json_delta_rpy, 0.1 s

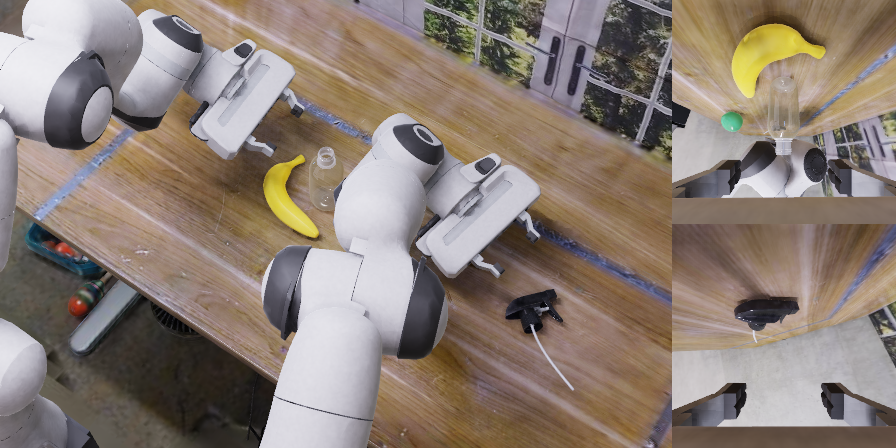R 641 -216 113, -21 -96 -17, 94 -24 24, 64. L 611 204 149, 9 -93 -36, 100 9 0, 77. Camera -155 -428 1438, 44 30 -85, 57 -82 0

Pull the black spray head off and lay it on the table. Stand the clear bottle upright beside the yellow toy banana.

{"done": true}
